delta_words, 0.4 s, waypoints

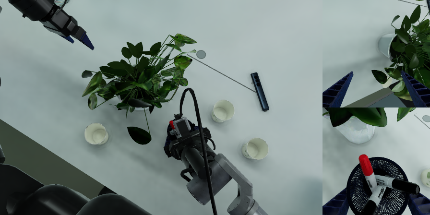R 64 937 136, -26 79 56, 91 0 42, 87. L -247 791 391, 45 88 -16, 76 -47 -45, 103. Camera 1032, 0 97 23, 100 0 0

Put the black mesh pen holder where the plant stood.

R left 21 up 3 near 101 ccw 16 close 41 L right 0 tipaway 0 open 1
